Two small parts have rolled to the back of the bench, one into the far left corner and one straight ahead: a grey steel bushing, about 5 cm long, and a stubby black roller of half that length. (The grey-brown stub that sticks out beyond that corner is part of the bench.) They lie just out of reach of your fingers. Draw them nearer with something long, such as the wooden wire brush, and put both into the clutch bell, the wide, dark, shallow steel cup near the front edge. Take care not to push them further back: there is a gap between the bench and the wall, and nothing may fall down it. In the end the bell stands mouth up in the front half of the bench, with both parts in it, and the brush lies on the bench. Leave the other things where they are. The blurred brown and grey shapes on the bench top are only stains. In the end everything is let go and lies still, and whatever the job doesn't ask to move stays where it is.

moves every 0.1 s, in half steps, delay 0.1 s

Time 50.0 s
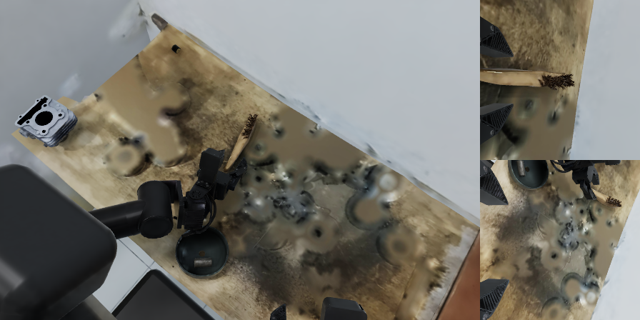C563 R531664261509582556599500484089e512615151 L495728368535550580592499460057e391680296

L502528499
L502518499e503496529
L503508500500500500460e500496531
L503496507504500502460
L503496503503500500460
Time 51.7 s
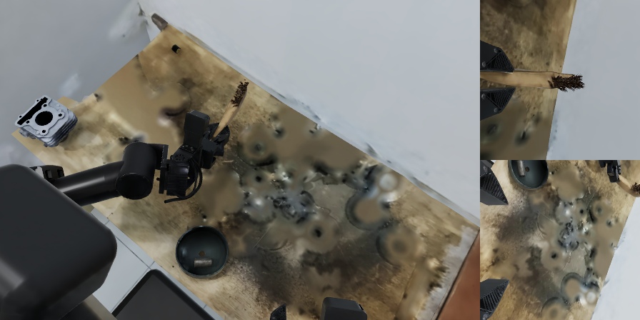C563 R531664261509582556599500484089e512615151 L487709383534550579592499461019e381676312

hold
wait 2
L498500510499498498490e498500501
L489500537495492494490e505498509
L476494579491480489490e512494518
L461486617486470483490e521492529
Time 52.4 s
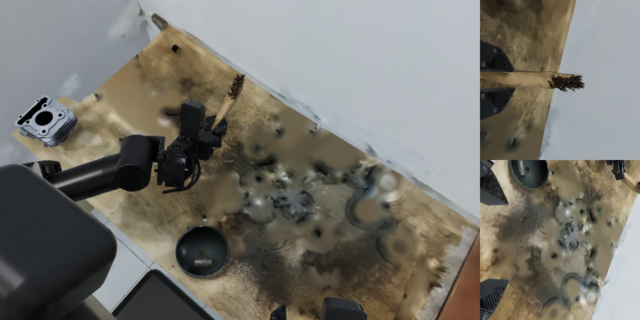C563 R531664261509582556599500484089e512615151 L485708388533552579593496464019e381675315

L448478642481462477490e527488537
L434470659476456468490e531484542
L421464667474450459490e534482545
L410462666471446451490e535478546
L406462654467444444490e536474548
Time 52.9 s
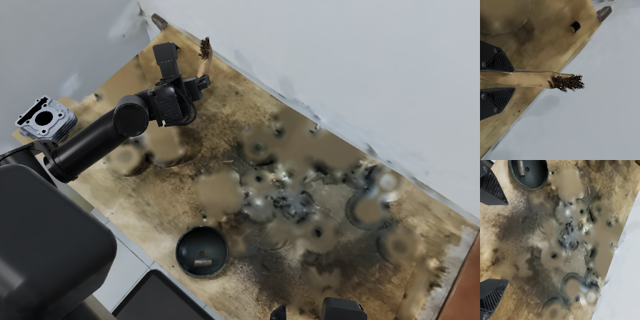C563 R531664261509582556599500484089e512615151 L469704424520563575594465504019e388671324

L406460638467444437490e533472548
L411464619467446431490e531470544
L421470600468450428490e528470541
L435476581468456428490e529470539
L451478563470460431490e525470534
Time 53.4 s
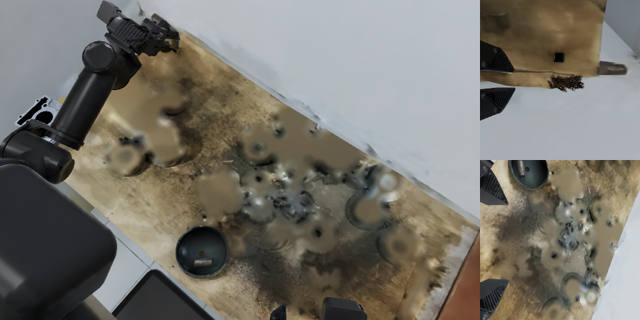C563 R531664261509582556599500484089e512615151 L447697454528572564546432557019e395665334

L465482549474466439490e521474529
L479486535478474448490e519478523
L488488523484480459490e514484517
L496492514491490476490e508490509
L499498506495496491490e504494505
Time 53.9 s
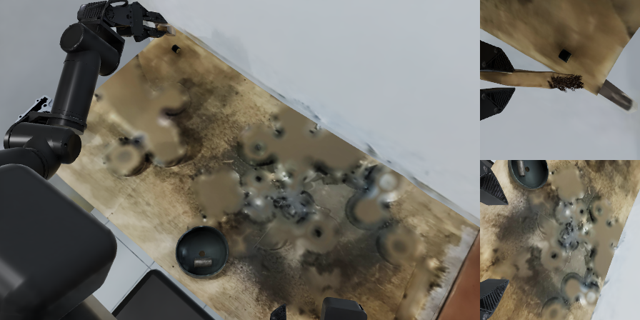C563 R531664261509582556599500484089e512615151 L440694463546567558497435576019e399660340

L501496502
L501498502
hold
hold
hold
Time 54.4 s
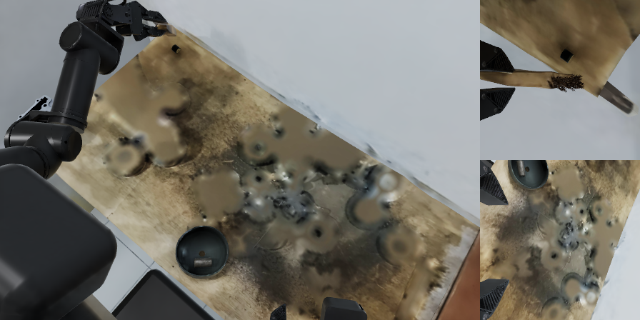C563 R531664261509582556599500484089e512615151 L440694463547567558496436577019e400659341

hold
L503510497
L503522495499502498490
L505532491
L501526492497500500490
L498526494
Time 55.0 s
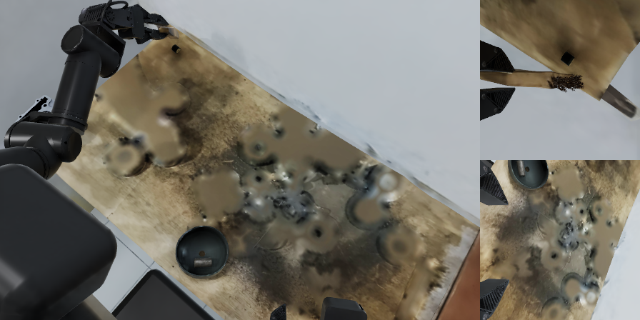C563 R531664261509582556599500484089e512615151 L441697463548566558496436577019e400659341

L499530496
L498536494
L497522493494500499490e484500503
L498510491492500499490e485496507
L493496485487502503490
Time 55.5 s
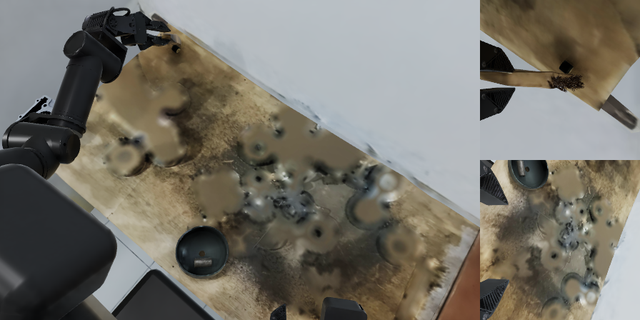C563 R531664261509582556599500484089e512615151 L442702462549567556494438579019e399660340

L498488476483502501490
L501482476486500499490
L504484476489500499490
L505490481493500501490
L502494480494500499490
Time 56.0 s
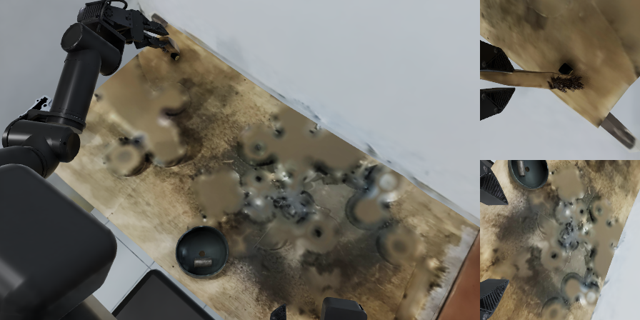C563 R531664261509582556599500484089e512615151 L442699456549574546495449586019e399660340

L501496473494500499490
L499500473494500499490
L500502472494500499490e480514488
L499502470496500501490e476514486
L496504470497502505490
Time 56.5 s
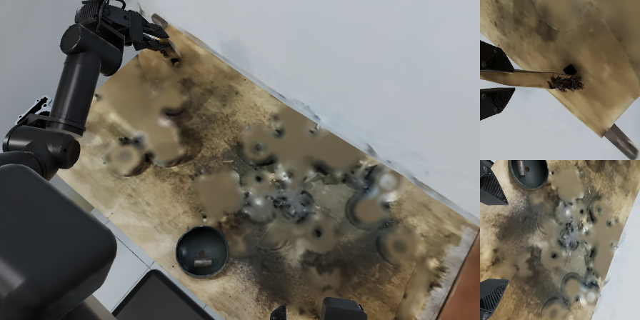C563 R531664261509582556599500484089e512615151 L443697450550575543494453588019e398662338

L498504468494500502490
L500502469
L502502468e476514483
L499506480e471508493
L494508479498502504490
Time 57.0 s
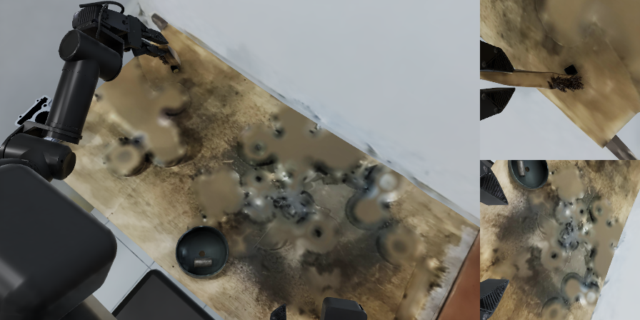C563 R531664261509582556599500484089e512615151 L443697443550576541494456589019e395665334

L496504473
L500502469497500503490
L501506476e475506492
L501484489e471496506
L492462496
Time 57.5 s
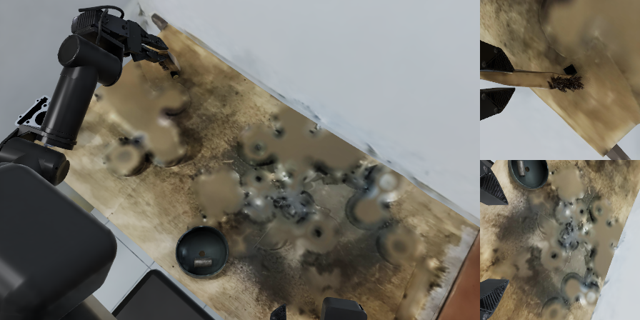C563 R531664261509582556599500484089e512615151 L443696438550577539494458590019e391666333

L496426501
L501402504
L502388509e478464543
L501388507e471456547
L495432507
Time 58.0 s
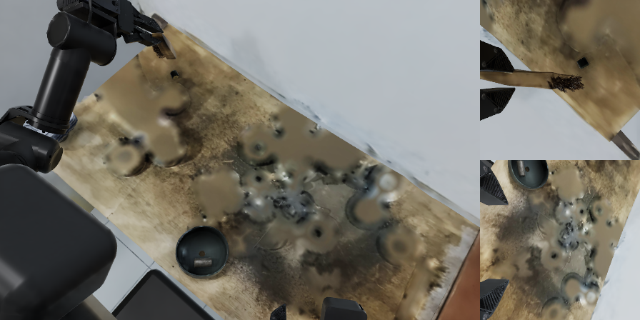C563 R531664261509582556599500484089e512615151 L443677437549578538494459591019e388662339

L499472506
hold
hold
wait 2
L498504501503502503490e496502498
L495512504509502514490e493502498
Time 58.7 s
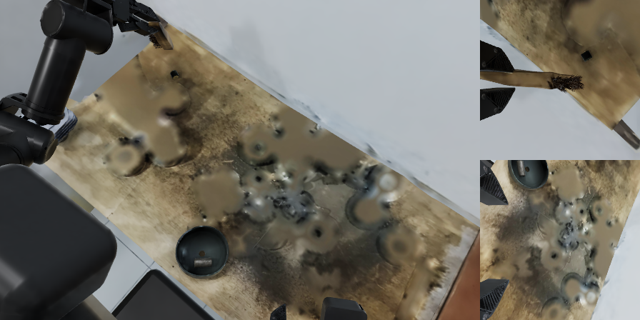C563 R531664261509582556599500484089e512615151 L442671438549578540495457590019e386658342

L492526509517506530490e486502496
L495536509527510545490e481502495
L496542508534516555490e474504493
L503548500539524564490e467504491
L509552492544530570490e463502489
